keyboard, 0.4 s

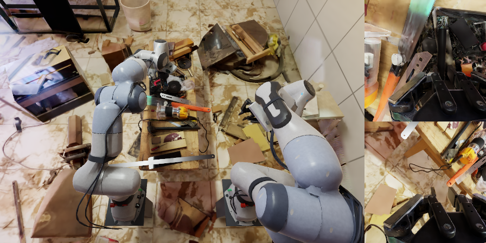R 306 867 502, -44 88 17, -62 -44 65, 30. L -125 1084 833, -1 97 -26, -28 25 93, 24. Camera 1118, 0 88 48, 100 0 0

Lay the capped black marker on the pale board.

L> x1
